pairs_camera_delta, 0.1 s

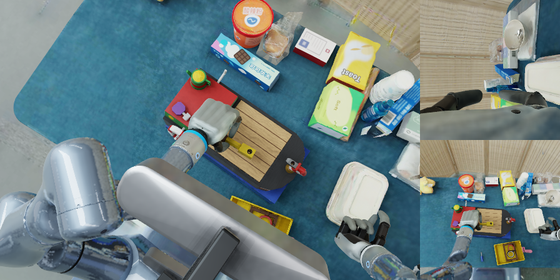R 384 171 842, 71 -60 38, -13 42 90, 24, tips -14 103 114, -28 126 134, -31 81 85, -49 78 81, -63 79 64. L 44 1 865, 46 52 72, 51 -82 27, 13, tips 14 101 113, 35 117 132, 29 80 71, 47 78 67, 63 84 55. Camera 1083, 0 -17 -99

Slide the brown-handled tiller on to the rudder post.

R: position x=+0 y=+0 z=+0 grip=+6 thumb thumb_x=+0 thumb_y=+0 thumb_z=-1 index index_x=+0 index_y=+0 index_z=+0 ring ring_x=+0 ring_y=+0 ring_z=+0 | L: position x=+20 y=-3 z=+7 rotation rx=+1.5 ry=+1.8 rz=+2.1 grip=-13 thumb thumb_x=+0 thumb_y=+0 thumb_z=+0
